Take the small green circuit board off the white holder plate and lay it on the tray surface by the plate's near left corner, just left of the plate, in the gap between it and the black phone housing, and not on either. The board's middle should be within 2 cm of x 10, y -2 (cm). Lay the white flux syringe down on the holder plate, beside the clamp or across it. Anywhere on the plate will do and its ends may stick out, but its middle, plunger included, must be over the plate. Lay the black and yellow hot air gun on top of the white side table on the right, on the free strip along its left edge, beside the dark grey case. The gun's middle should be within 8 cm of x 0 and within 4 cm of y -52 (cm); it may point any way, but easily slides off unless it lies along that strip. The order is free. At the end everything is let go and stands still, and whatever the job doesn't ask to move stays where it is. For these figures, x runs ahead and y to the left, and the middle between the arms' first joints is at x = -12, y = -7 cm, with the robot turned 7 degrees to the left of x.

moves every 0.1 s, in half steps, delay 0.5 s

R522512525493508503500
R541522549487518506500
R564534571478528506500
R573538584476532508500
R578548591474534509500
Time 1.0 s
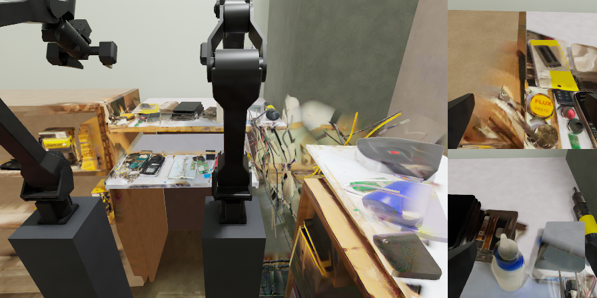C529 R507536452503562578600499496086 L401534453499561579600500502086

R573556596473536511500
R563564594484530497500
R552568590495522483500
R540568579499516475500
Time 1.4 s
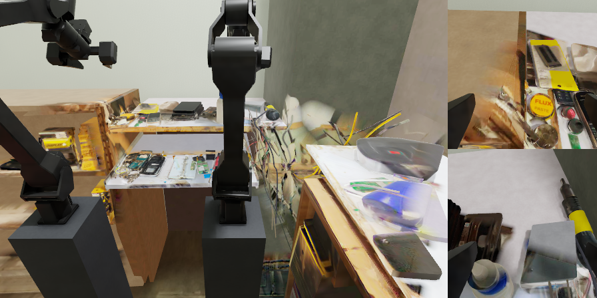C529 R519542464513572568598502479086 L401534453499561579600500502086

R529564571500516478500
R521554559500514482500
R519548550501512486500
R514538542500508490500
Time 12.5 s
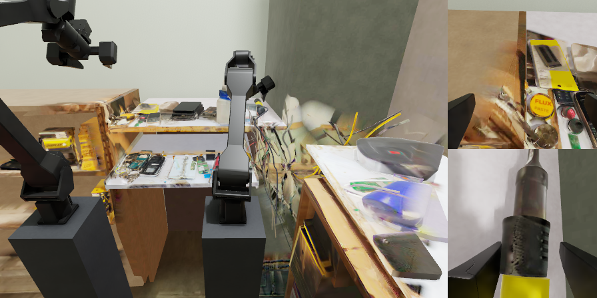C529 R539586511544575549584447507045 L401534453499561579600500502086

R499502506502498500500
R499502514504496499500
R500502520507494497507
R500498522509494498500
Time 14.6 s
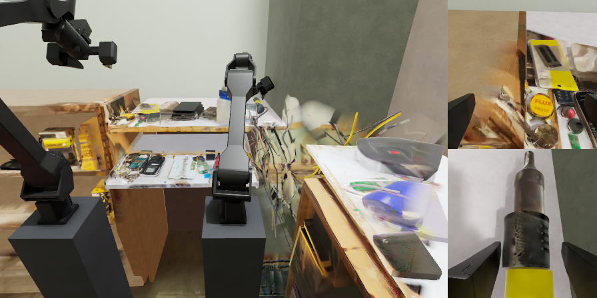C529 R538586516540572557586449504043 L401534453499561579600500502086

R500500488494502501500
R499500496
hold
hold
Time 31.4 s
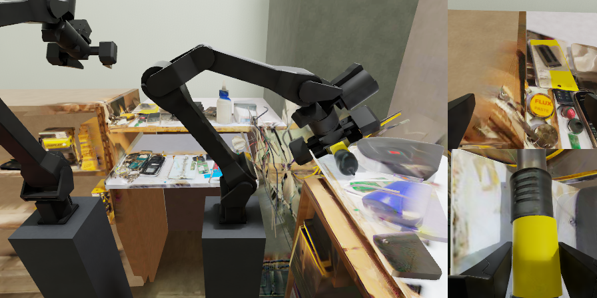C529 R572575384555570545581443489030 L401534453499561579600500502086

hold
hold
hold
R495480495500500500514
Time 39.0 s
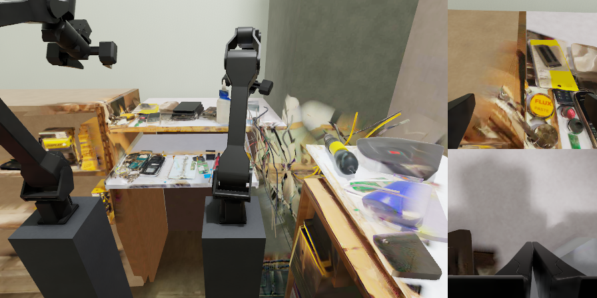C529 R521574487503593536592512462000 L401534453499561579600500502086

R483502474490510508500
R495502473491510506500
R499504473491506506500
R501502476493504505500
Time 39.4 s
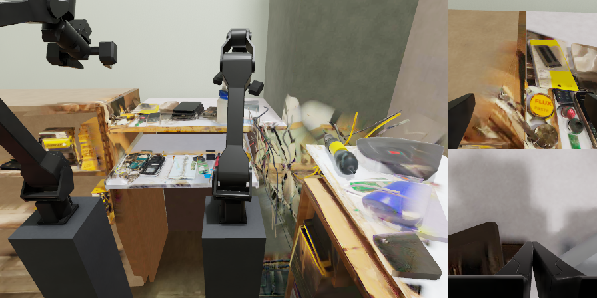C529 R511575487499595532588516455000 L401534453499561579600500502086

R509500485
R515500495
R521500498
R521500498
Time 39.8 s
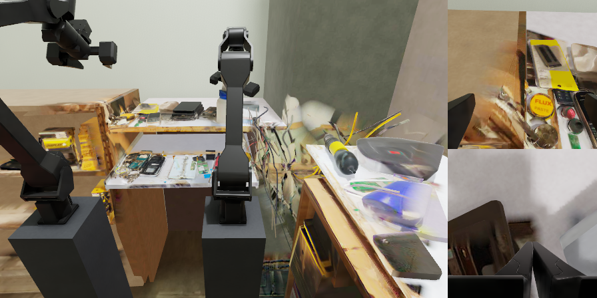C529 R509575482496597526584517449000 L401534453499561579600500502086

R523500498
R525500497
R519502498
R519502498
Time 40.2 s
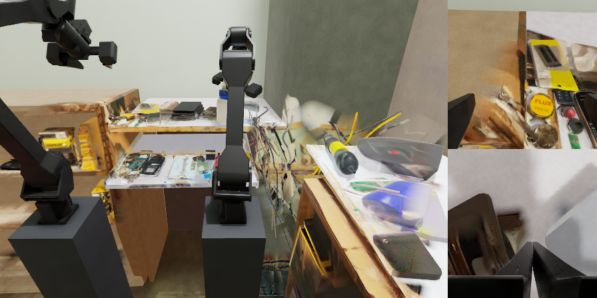C529 R511575480495597524583518448000 L401534453499561579600500502086

R515502497
R509504498
R507504497
R506504499
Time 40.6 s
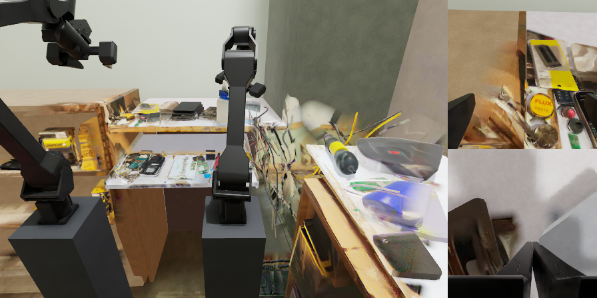C529 R515574480494597525584519448000 L401534453499561579600500502086

R504504499
R504506499
R504504499
R504504499
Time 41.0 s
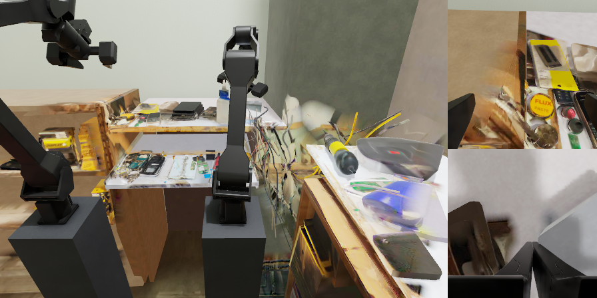C529 R516574479494596526583519448000 L401534453499561579600500502086

R501482504505502497536
R498460508511502494536
R505436493515498487528
R517420475516494481507
R530418443511486474500
R541424416506482469500
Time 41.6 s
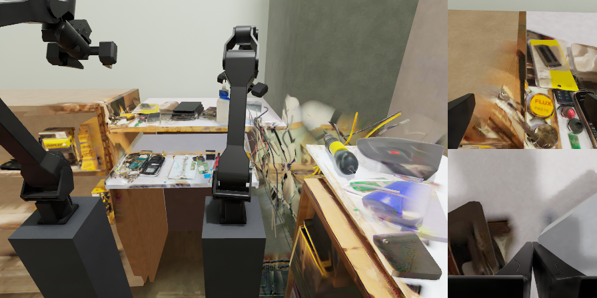C529 R516573480494596526584519449008 L401534453499561579600500502086

R537446393504480470500
R525464381505480474500
R504496374505480487500
R490518374505480495500
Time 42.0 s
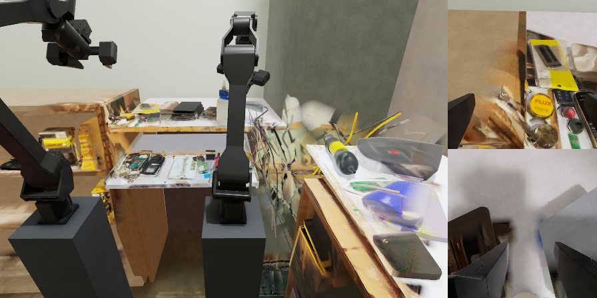C529 R518559475505593535588513454036 L401534453499561579600500502086

R481534376506480499500
R479538378506480499500
R476558391506478499500
R476578406507476497500
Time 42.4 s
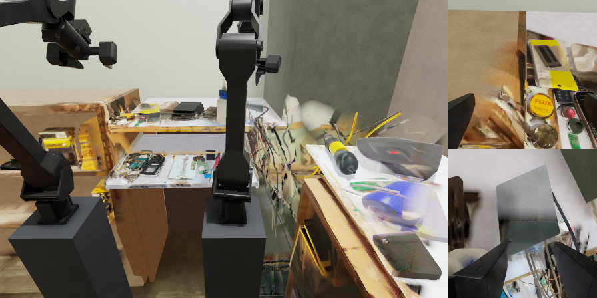C529 R523550452515590540595499467036 L401534453499561579600500502086

R474606444506478499500
R474620477504480499500
R479618504504484501500
R482610517504486499500
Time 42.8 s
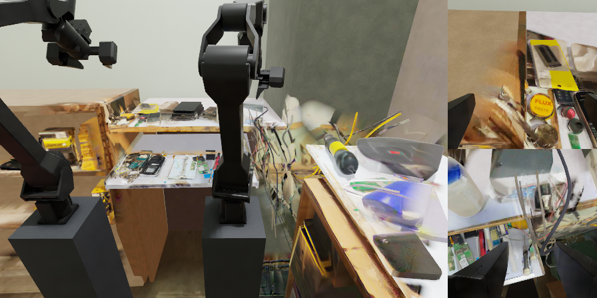C529 R519558427509589545598500481036 L401534453499561579600500502086

R484596521504488499500
R484588519502490500500
R489574516502492500500
R491564515502492500500
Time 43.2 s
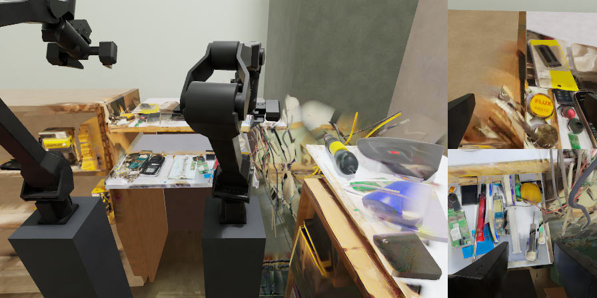C529 R514580420503587549600500495036 L401534453499561579600500502086

R491548513502494500500
R492540509502496500500
R495520503
R500506502
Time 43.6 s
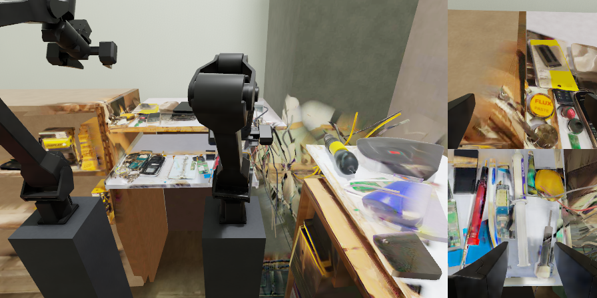C529 R511598423499586551600500502036 L401534453499561579600500502086

R502500500
hold
hold
hold
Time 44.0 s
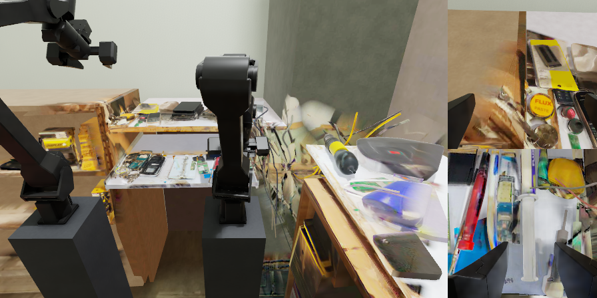C529 R510606425497585552600500505036 L401534453499561579600500502086

R498508512
R499518524
R500520533
R500522533
R499520526
R500520522
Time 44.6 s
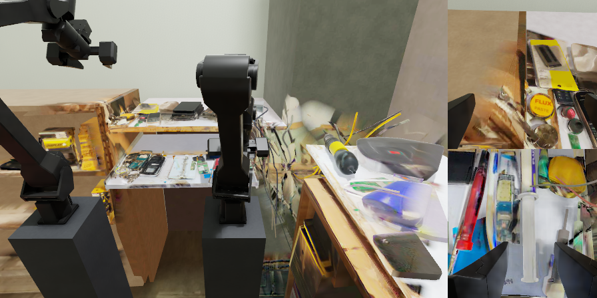C529 R510607425497585552600500505036 L401534453499561579600500502086

R501520515
R502520513
R501516506
R499514504
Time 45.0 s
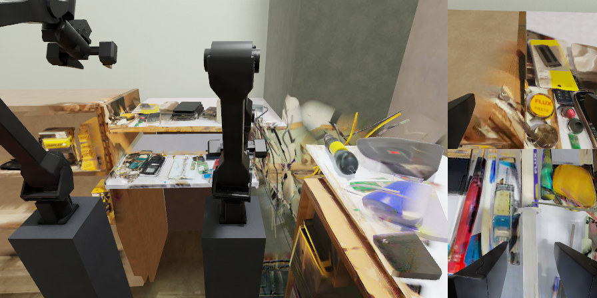C529 R509611431497585552600500506036 L401534453499561579600500502086

R500508500
hold
hold
hold
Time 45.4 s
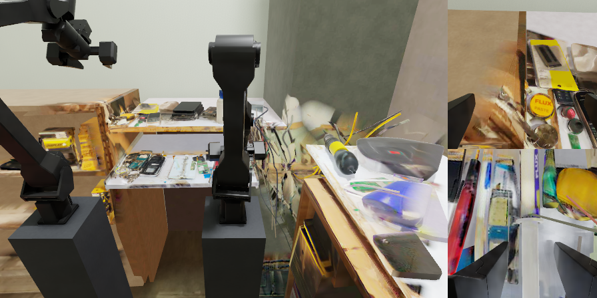C529 R509614434497585552600500506036 L401534453499561579600500502086

hold
hold
R500500500500500500474
R500502500500500500474
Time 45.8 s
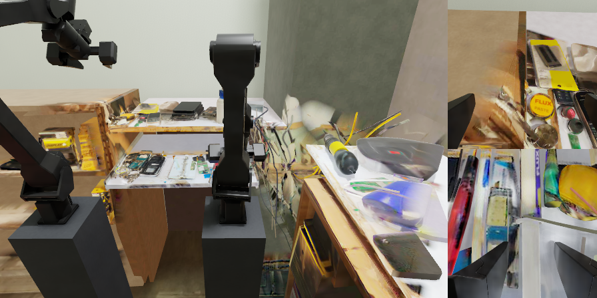C529 R509616434497585552600500506036 L401534453499561579600500502086

R500500500500500500487
R500502500500500500493
R500500502500500500493
R498500500500500500493
R499484496
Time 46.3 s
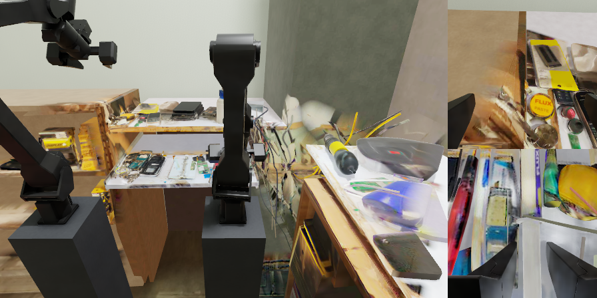C529 R509616434497585552600500505018 L401534453499561579600500502086

R498470489
R484452487
R469444482
R434460483
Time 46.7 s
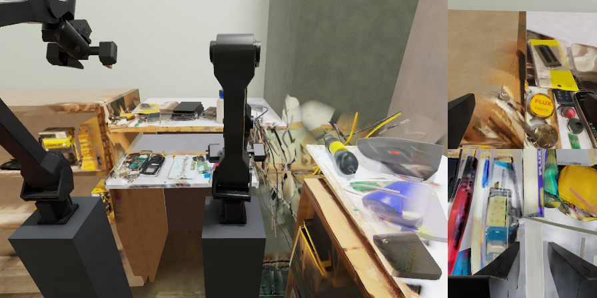C529 R509616434497585552600500505018 L401534453499561579600500502086

R407482486500504500490
R390496489500506500490
R390496489502508500490
R394498490502506500490
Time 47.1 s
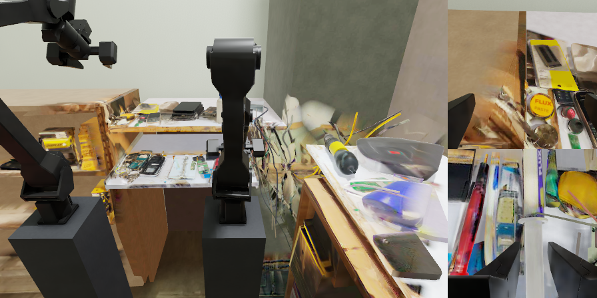C529 R506607431497585552600500506018 L401534453499561579600500502086

R400496491
R410500493500504500490
R420502495500506500490
R431504499
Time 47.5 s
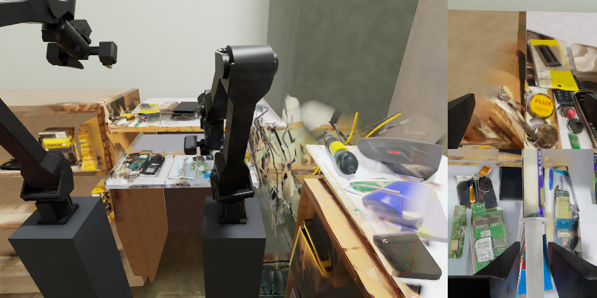C529 R486605429500585552600498503018 L401534453499561579600500502086

R441508501
R455510503
R462510505
R479504504
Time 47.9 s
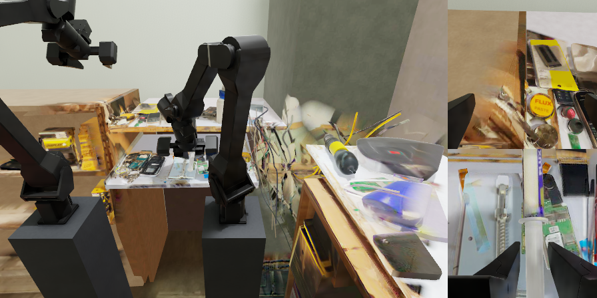C529 R468606427502585552600497500018 L401534453499561579600500502086

R491500502
hold
hold
R498512500
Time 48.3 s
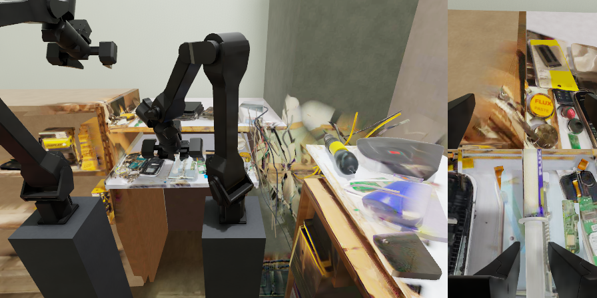C529 R459608427503585552600497499018 L401534453499561579600500502086

R496522497
R498526498
R500524500
R502518502
R500514502
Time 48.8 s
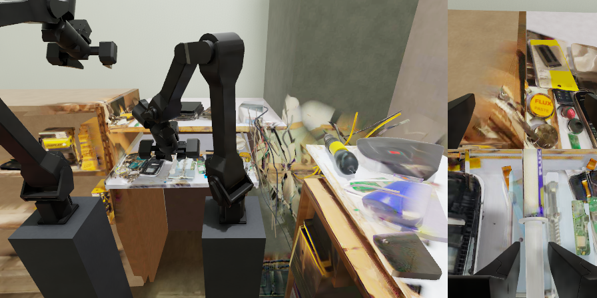C529 R458609428503585553600497499018 L401534453499561579600500502086

R500508502
hold
hold
hold
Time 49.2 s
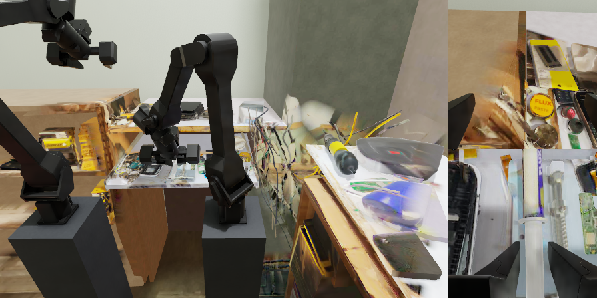C529 R458613428503585553600498498018 L401534453499561579600500502086

hold
R500500500500500500514
R498500500500500500509
R500500500500500500507
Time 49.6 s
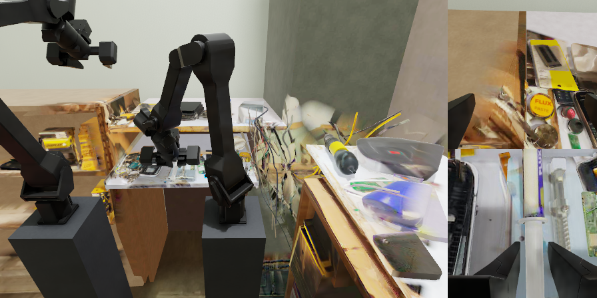C529 R458614428503585553600498498018 L401534453499561579600500502086

R500500500500500500495
hold
hold
hold
hold
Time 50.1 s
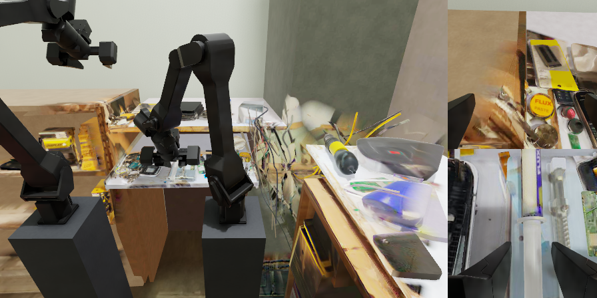C529 R458614428503585553600497498023 L401534453499561579600500502086

hold
R500484500
R500468500
R506448501
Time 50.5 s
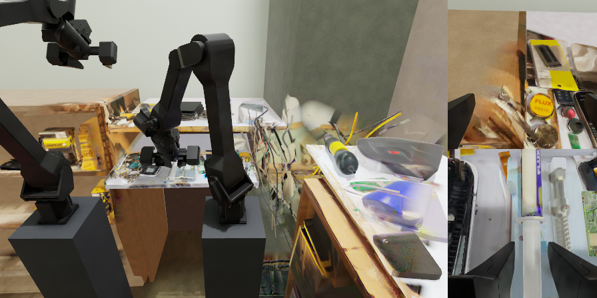C529 R458614428503585553600498498026 L401534453499561579600500502086

R512438502
R534460505496500501500
R551488508492502500500
R557508509490502500500
R549510508492502500500
R536514505
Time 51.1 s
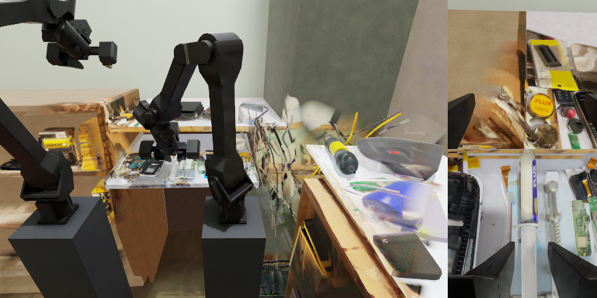C529 R459605428503585553600497498026 L401534453499561579600500502086

R522518502
R510512502
R504504501
hold
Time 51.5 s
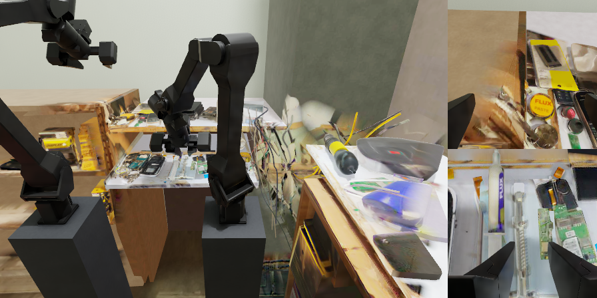C529 R469605430503588548600498497026 L401534453499561579600500502086

hold
hold
R498504500498500500495
R500508500496498499495
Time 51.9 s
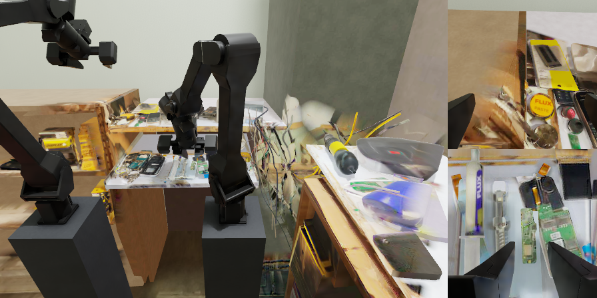C529 R472607430503588547600498497026 L401534453499561579600500502086

R500510502
R500510502
R500506502
R502508500498500502500
R502508500496500501500
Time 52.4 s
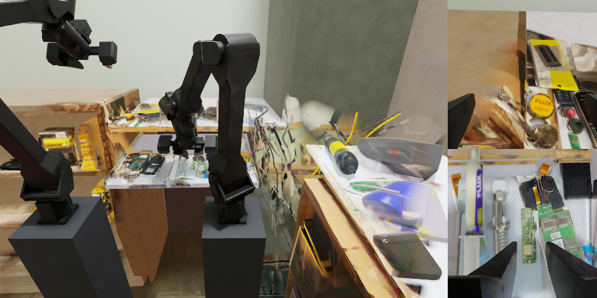C529 R472607430503589546600498497019 L401534453499561579600500502086

R502510500
R500510502496498499500
R500508502
R500508500
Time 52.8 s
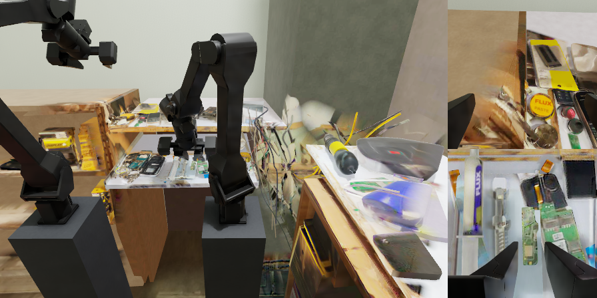C529 R472609431503589545600498498021 L401534453499561579600500502086

R502508500
R502508502
R502510502498500500500
R500508502
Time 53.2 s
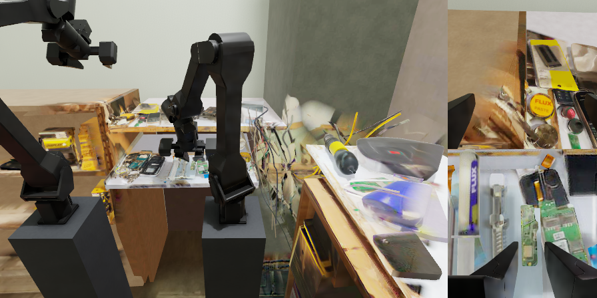C529 R472611431502590543600498498021 L401534453499561579600500502086

R500508500
R500510500
R502510500
R502510500
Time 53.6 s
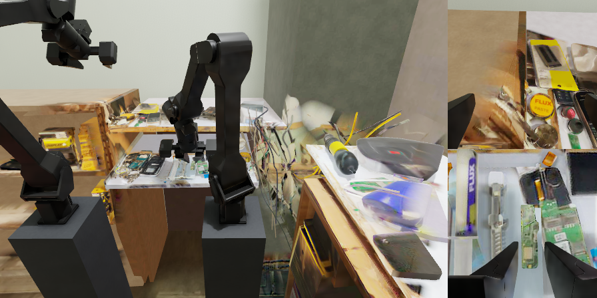C529 R472612431502590543600498498021 L401534453499561579600500502086

R502510500
R500510500
R500508500
R502508500
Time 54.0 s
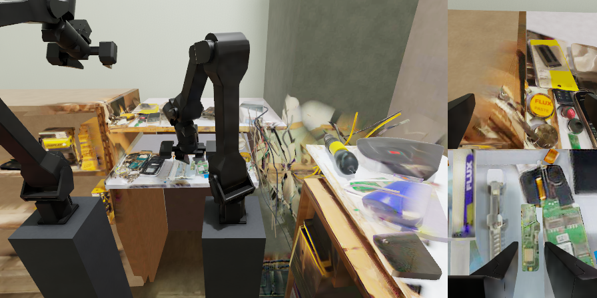C529 R472614431502591542600499499021 L401534453499561579600500502086

R502504500
hold
R500504500
R500504500
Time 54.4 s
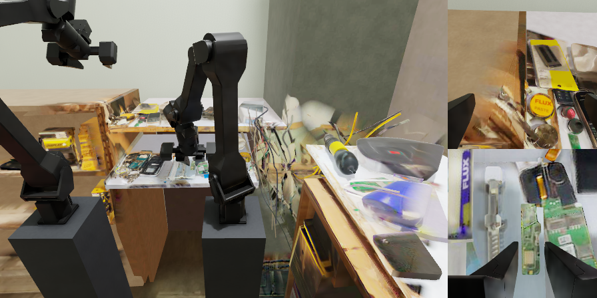C529 R472615432502591542600499499021 L401534453499561579600500502086

R500504498
R500500500
hold
hold
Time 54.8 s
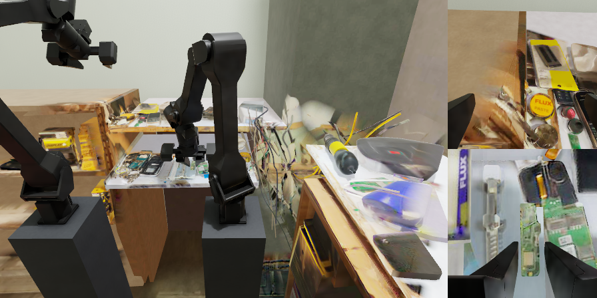C529 R472616432502591542600498498021 L401534453499561579600500502086

hold
R500500500500500500487
R500500500500500500487
hold
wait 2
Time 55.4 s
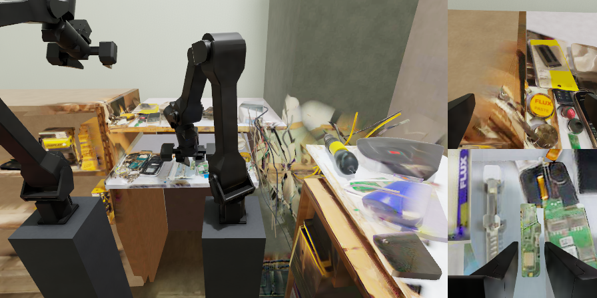C529 R472616432502590543600499499021 L401534453499561579600500502086

hold
R500494500
R500490498
R500484500
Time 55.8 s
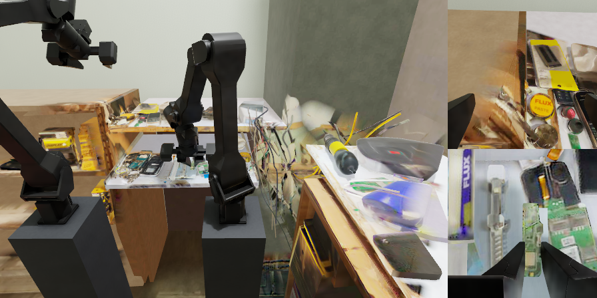C529 R472616432502591542600499499010 L401534453499561579600500502086

R500482502
R498486502
R498494502
hold
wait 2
